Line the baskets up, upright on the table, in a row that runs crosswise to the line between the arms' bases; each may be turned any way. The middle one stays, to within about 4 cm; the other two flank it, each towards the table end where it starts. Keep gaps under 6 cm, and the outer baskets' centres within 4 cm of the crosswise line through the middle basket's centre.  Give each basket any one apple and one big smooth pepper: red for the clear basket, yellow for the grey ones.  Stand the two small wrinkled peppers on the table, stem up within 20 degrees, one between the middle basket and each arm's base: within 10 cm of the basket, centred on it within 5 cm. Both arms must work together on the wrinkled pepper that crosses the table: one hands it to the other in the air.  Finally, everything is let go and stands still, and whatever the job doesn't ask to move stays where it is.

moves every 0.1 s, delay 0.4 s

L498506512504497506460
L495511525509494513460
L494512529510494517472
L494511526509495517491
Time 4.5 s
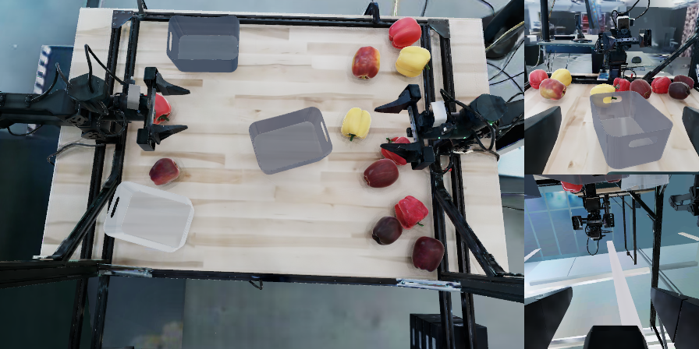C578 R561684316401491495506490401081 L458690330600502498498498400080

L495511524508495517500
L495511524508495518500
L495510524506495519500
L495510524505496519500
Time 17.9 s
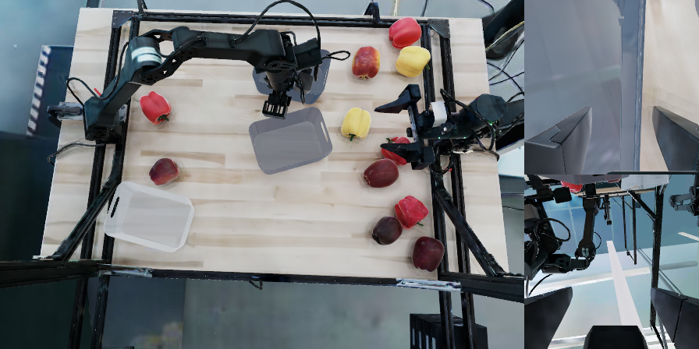C578 R561684316401491495506490401081 L515733358518598505476510404040

L495465497
L492467496499500500500
L489471492
L486472489498500500500
L481478484497501499500
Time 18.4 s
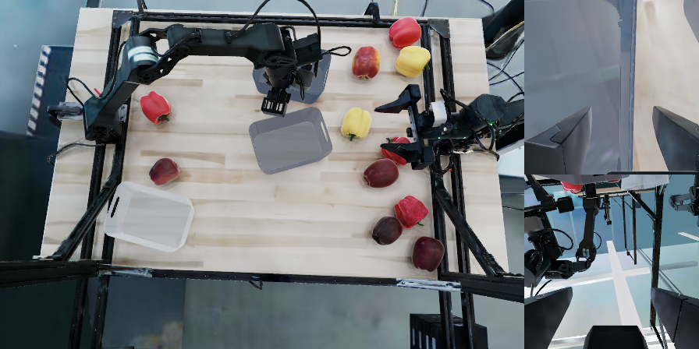C578 R561684316401491495506490401081 L514726358518598505476510404040

L478483481
L476491478498500499500
L476494477498500499500
L475499477497500499500
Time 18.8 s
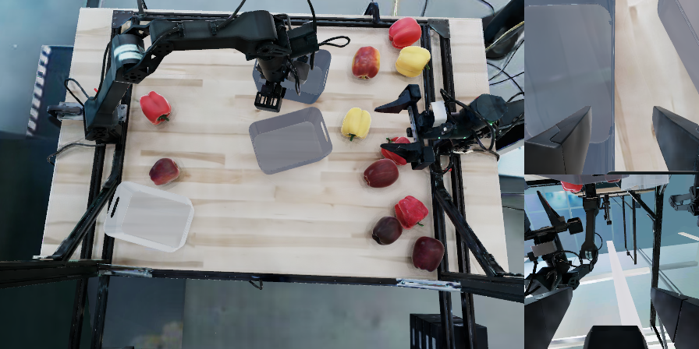C578 R561684316401491495506490401081 L510714355519598504475509403040

L475501477
L474502476497501499500
L474502476497501499500
L475502477
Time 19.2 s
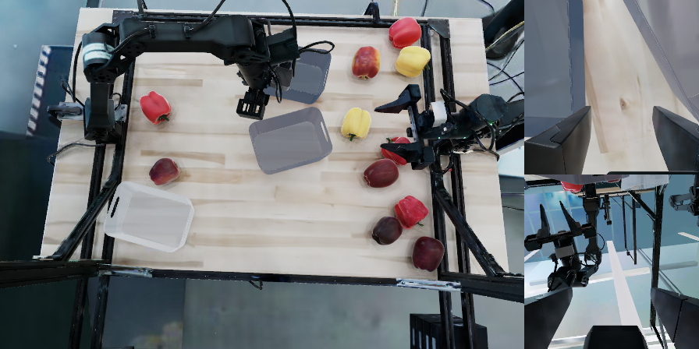C578 R561684316401491495506490401081 L500709347520598501475506403040

L475502477498500499500
L475501476497500498500
L474501477497500499500
L475502477497501499500
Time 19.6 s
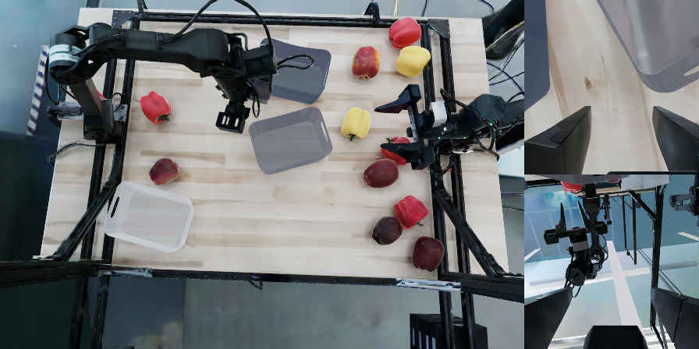C578 R561684316401491495506490401081 L489710338522598498475503403040

L474502476497501499500
L474502476497500499500
L475501476497500499500
L475501477
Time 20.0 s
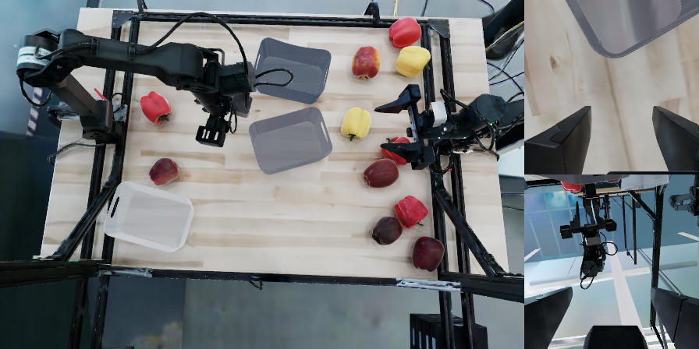C578 R561684316401491495506490401081 L479710329523597495475501403040

L474501477497500499500
L474502477497500499500
L474502477497501499500
L475501476
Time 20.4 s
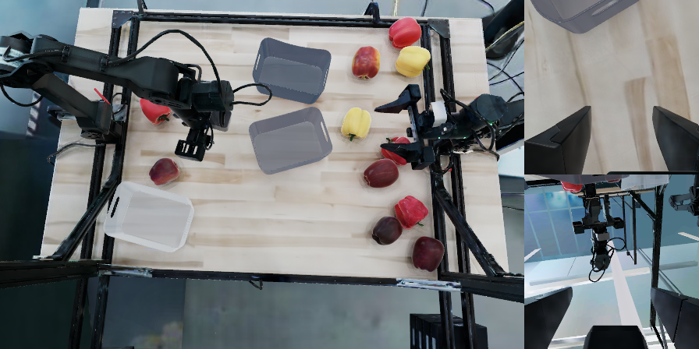C578 R561684316401491495506490401081 L468710320525596491474498403040

L475501476498500499500
L474501477498500499500
L474501477497500499500
L475501477
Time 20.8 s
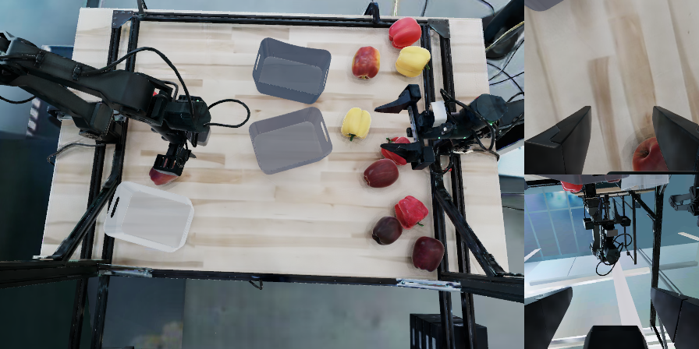C578 R561684316401491495506490401081 L458710311526596487473494404040

L475501477498500499500
L484501487
L487502488
L487503487499501500500
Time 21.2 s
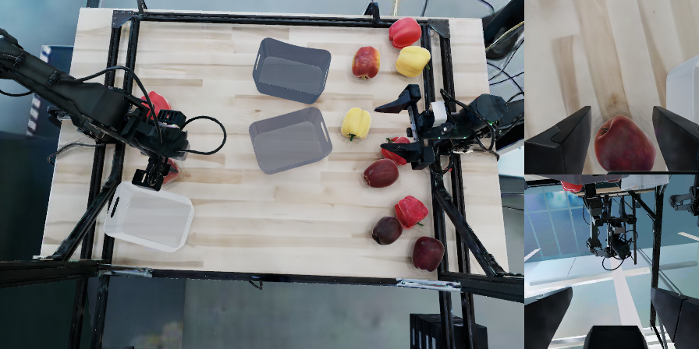C578 R561684316401491495506490401081 L447710302528595484473492404040

L486503486
L490502491
L494504493
L496506494
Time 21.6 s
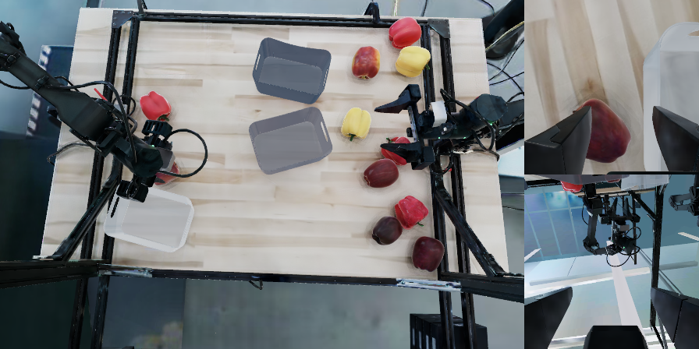C578 R561684316401491495506490401081 L440711296529594483473491404040

L496506494
L497505495
L498505497
L498505497499500500500
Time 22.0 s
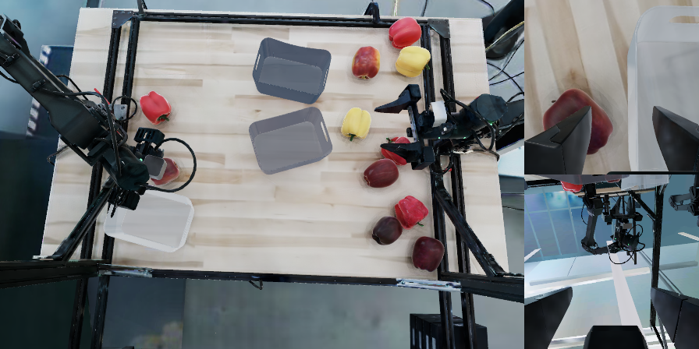C578 R561684316401491495506490401081 L436712293529594482473490404040

L498504496
L498504496
L498503497
L498502499
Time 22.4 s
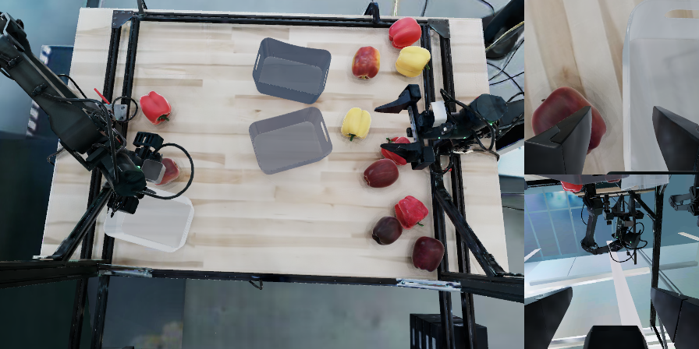C578 R561684316401491495506490401081 L435714291529594482473490404040

hold
hold
hold
L504512497
